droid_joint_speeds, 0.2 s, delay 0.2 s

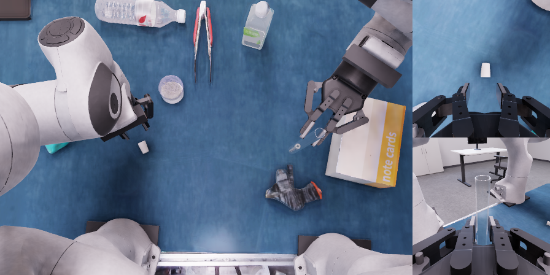R joints 12 10 -15 -134 30 77 150, 265 -137 203, -79 50 -35, 54 84 0, 17. L joints -13 -10 15 -168 -9 144 114, 276 233 73, -22 -15 -96, -51 86 -1, 40. Camera 120 59 846, 19 1 -98, 7 -100 0

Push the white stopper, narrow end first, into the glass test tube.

[0.00, 0.00, 0.00, 0.00, 0.00, 0.00, 0.00, 1.00, -0.05, 0.00, 0.07, 0.00, 0.03, -0.01, 0.01, 0.53]
